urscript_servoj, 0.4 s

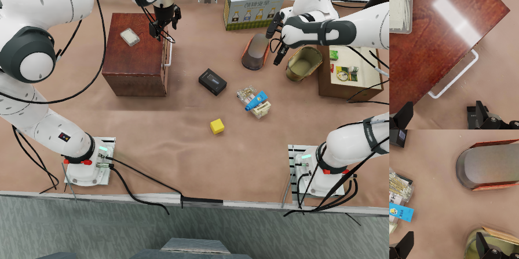R joints 13 -5 11 -138 2 134 -41, 436 -328 191, 0 1 -100, 89 -45 -1, 88. L joints -26 7 -11 -110 2 114 -85, 467 177 283, 2 4 -100, 73 -69 -2, 88. Camera -248 27 1080, 34 2 -94, 4 -100 0
servoj([0.2265, -0.0934, 0.1939, -2.4131, 0.0345, 2.3312, -0.7108]) # right
rq_move(1) # right
servoj([-0.4583, 0.1150, -0.1924, -1.9114, 0.0289, 1.9951, -1.4768]) # left
rq_move(1) # left

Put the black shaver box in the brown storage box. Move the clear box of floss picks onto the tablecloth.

servoj([0.2834, -0.0108, 0.2662, -2.3198, 0.0011, 2.3172, -0.5006]) # right
rq_move(0) # right
servoj([-0.4091, 0.0307, -0.1586, -1.9597, -0.0371, 1.9697, -1.3368]) # left
rq_move(0) # left
